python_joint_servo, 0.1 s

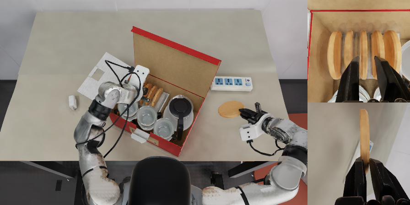R joints -59 -83 63 50 -10 -70 14, 332 -283 133, 63 47 -62, 48 39 79, 7. L joints -79 41 -37 24 -98 75 36, 400 74 140, 55 -24 -80, -41 -91 0, 19. Camera -6 5 876, 43 4 -90, 6 -100 -1
right.servo_j([-1.030, -1.453, 1.103, 0.874, -0.182, -1.215, 0.240])
right.gripper.move(0.007)
left.servo_j([-1.374, 0.719, -0.637, 0.421, -1.710, 1.317, 0.621])
left.gripper.move(0.019)

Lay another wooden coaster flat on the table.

right.servo_j([-0.866, -1.469, 1.088, 0.846, -0.251, -1.060, 0.000])
right.gripper.move(0.000)
left.servo_j([-1.374, 0.718, -0.637, 0.420, -1.710, 1.317, 0.622])
left.gripper.move(0.020)
